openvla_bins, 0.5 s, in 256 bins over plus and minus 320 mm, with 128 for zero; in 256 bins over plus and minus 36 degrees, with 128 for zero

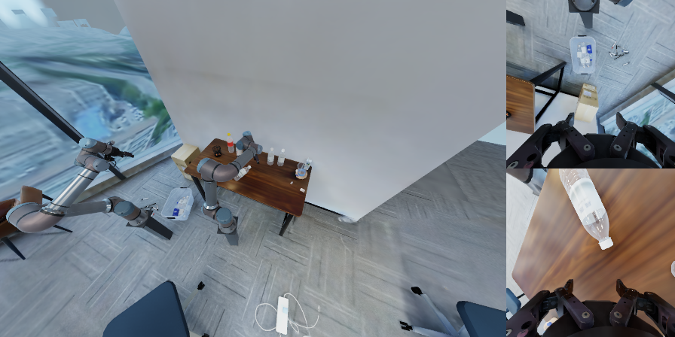R 39 -65 1415, 31 79 53, -29 -45 84, 88. L -1074 -104 1227, 4 20 98, -100 -4 5, 87. Camera 1125, 0 -65 -76

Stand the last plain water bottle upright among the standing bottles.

95 141 116 125 18 156 254 128 128 128 128 128 128 254
